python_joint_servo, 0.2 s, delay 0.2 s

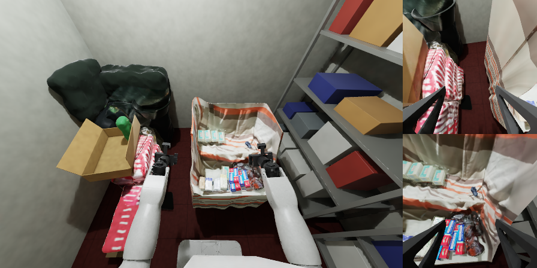R joints 5 -9 0 98 1 -40 1, 602 -290 243, 80 -8 -60, 2 -99 16, 90. L joints -5 9 0 -97 1 40 1, 604 289 234, 79 6 -61, -3 -99 -13, 89. Torso joints -170. Base. Camera 162 63 956, 65 1 -76, 1 -100 0
right.servo_j([0.096, -0.157, 0.000, 1.715, 0.016, -0.694, 0.010])
right.gripper.move(0.090)
left.servo_j([-0.087, 0.159, 0.001, -1.690, 0.011, 0.694, 0.020])
left.gripper.move(0.089)
torso.move(-0.170)
base.move(0.000, 0.000, 0.000)

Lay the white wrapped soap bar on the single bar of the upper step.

right.gripper.move(0.089)
base.move(0.020, 0.002, 0.000)
